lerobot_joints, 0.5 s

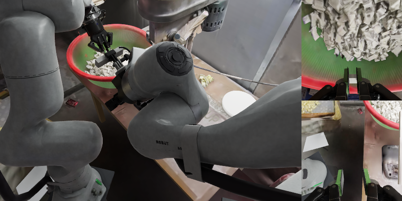R joints 42 -25 29 -150 16 162 0, 193 193 311, 28 50 -82, 87 -50 0, 39. L joints 17 28 -1 -98 -20 102 -34, 564 389 150, -24 -42 -88, 87 -50 0, 16. Camera -202 -4 848, 60 14 -78, 23 -97 0
{"right_j1.pos": 41.9, "right_j2.pos": -24.6, "right_j3.pos": 29.5, "right_j4.pos": -150.0, "right_j5.pos": 15.6, "right_j6.pos": 161.8, "right_j7.pos": 0.4, "right_grip.pos": 44, "left_j1.pos": 17.2, "left_j2.pos": 27.6, "left_j3.pos": -0.9, "left_j4.pos": -98.0, "left_j5.pos": -19.9, "left_j6.pos": 102.4, "left_j7.pos": -34.3, "left_grip.pos": 19}

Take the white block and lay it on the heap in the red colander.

{"right_j1.pos": 42.4, "right_j2.pos": -25.6, "right_j3.pos": 29.1, "right_j4.pos": -150.6, "right_j5.pos": 15.8, "right_j6.pos": 161.3, "right_j7.pos": 0.0, "right_grip.pos": 45, "left_j1.pos": 15.9, "left_j2.pos": 39.1, "left_j3.pos": -1.7, "left_j4.pos": -89.3, "left_j5.pos": -20.6, "left_j6.pos": 105.8, "left_j7.pos": -35.3, "left_grip.pos": 0}
